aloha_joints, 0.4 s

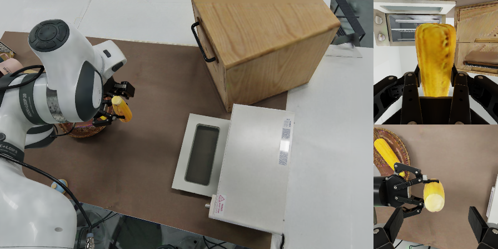R joints 7 -9 8 -109 10 111 10, 521 -181 316, 15 19 -97, 8 -98 -18, 87. L joints -14 19 -25 -112 -106 131 -46, 518 -157 197, 8 -98 -17, 100 8 1, 45. Camera 250 -583 925, 32 24 -92, 21 -96 -18
[-0.236, 0.325, -0.443, -1.963, -1.842, 2.289, -0.807, 0.51, 0.129, -0.165, 0.136, -1.907, 0.179, 1.931, 0.170, 1.00]

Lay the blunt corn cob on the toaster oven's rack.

[-0.236, 0.325, -0.443, -1.963, -1.842, 2.289, -0.807, 0.06, 0.149, -0.162, 0.140, -2.039, 0.186, 2.070, 0.164, 0.92]
